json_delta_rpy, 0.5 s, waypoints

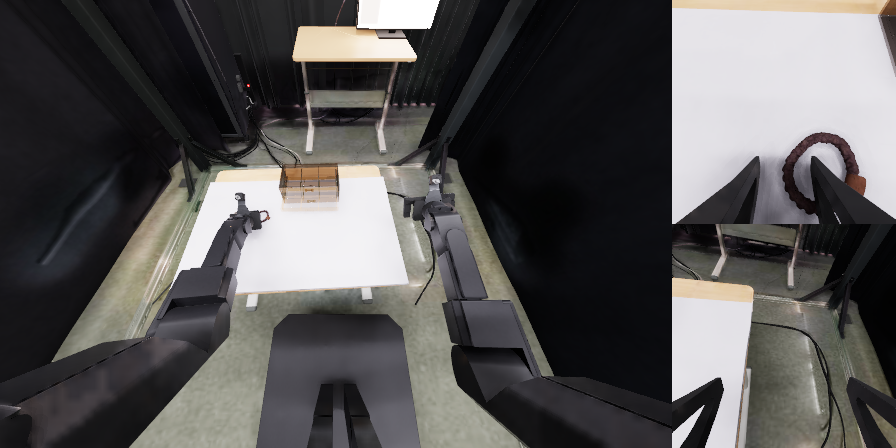R 612 -272 160, 86 -8 -51, 1 -99 16, 99. L 630 349 16, 72 8 -69, 11 -99 0, 40. Base. Camera 218 22 660, 51 -1 -86, 0 -100 1

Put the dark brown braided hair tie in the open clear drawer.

{"left": {"position": {"x": 0.0, "y": -0.1, "z": 0.0}, "grip": 0.00}, "base": {"forward": -0.3, "left": 0.0, "turn_left": 0.0}}
